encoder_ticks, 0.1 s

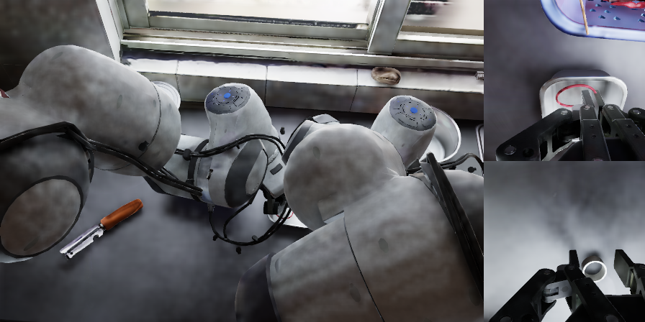R joints -103 -31 120 -144 59 146 -28, 430 -229 22, -2 2 -100, 11 99 2, 42. L joints -15 29 -23 -128 -19 163 78, 438 -84 28, -4 -31 -95, 100 -10 -1, 6. Camera 3 -32 966, 48 4 -87, 8 -100 0
874,1691,3414,412,2714,3711,1735,42,1876,2376,1784,592,1831,3906,2930,6

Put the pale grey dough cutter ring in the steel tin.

859,1666,3427,435,2724,3710,1721,42,1865,2375,1792,587,1846,3918,2909,0
